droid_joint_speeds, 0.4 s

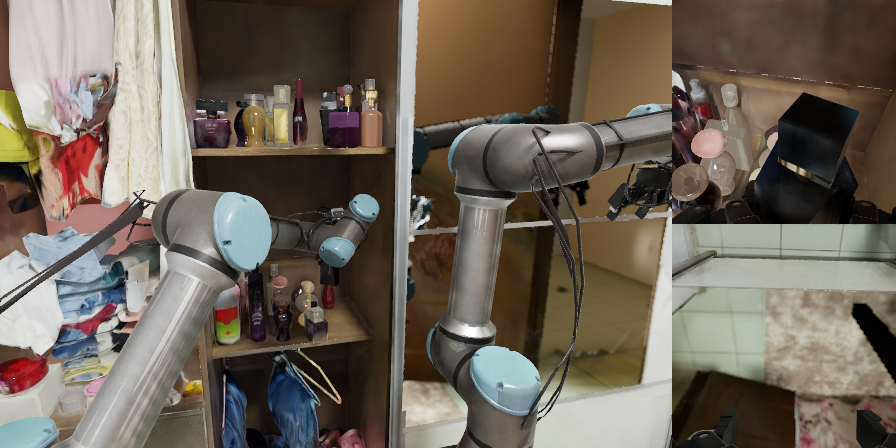R joints 0 -86 77 -81 -61 -91, 265 -899 417, 48 0 -88, -2 100 -1, 88. L joints -135 -132 -65 -42 129 -226, 623 -198 243, 73 14 -67, 20 -98 1, 58. Camera -554 53 634, 95 -22 -22, -23 -97 0

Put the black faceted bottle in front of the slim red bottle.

[0.00, 0.00, 0.00, 0.00, 0.00, 0.00, 0.00, 0.09, -0.58, 0.41, 0.37, -0.12, 0.29, 0.79]
